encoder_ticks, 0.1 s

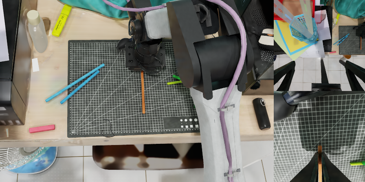R joints 14 142 85 -27 4 15, 429 -126 32, 12 -4 -99, -2 -100 4, 5. L joints 13 74 92 -80 5 11, 272 268 452, 47 2 -88, 3 -100 -1, 90. Camera -2 -1 845, 40 -12 -91, -5 -99 11
2205,3663,3018,1738,2090,2214,5,2196,2894,3089,1140,2106,2168,90

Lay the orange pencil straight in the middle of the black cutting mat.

2201,3677,3005,1768,2070,2196,0,2196,2894,3089,1140,2106,2168,90
